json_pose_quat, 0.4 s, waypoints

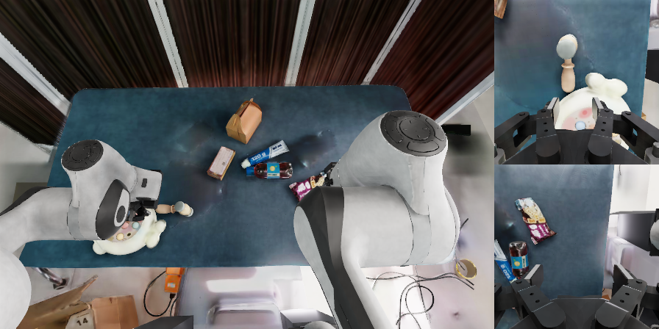R 332 -248 309, 0 0 -100, -100 1 0, 85. L 409 222 149, 0 1 -100, -99 10 0, 42. Camera 190 -58 892, 40 -2 -92, -5 -100 -1
{"right": {"position": [0.332, -0.248, 0.309], "rotation": [0.000, -0.703, 0.711, 0.001], "gripper": 0.085}, "left": {"position": [0.409, 0.222, 0.149], "rotation": [0.003, -0.670, 0.742, 0.001], "gripper": 0.042}}

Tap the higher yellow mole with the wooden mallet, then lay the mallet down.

{"left": {"position": [0.420, 0.216, 0.126], "rotation": [0.004, -0.665, 0.747, 0.000]}}
